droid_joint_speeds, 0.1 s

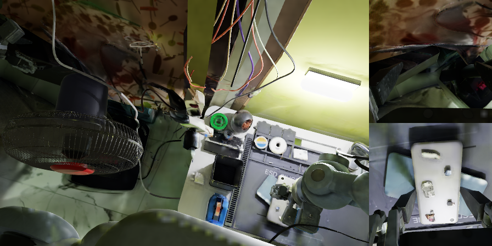R joints -139 -45 63 122 -26 5 -45, 280 -211 23, 0 0 -100, 4 100 0, 70. L joints 84 -25 -64 -82 -15 35 71, 426 565 170, 50 -30 -81, -50 -87 2, 101. Camera 99 31 968, 31 11 -94, 32 -95 0

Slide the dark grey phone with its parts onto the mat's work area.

[0.07, 0.05, -0.02, 0.04, 0.00, 0.04, -0.02, 0.71, 0.00, 0.00, 0.00, 0.00, 0.00, 0.00, 0.00, 0.00]
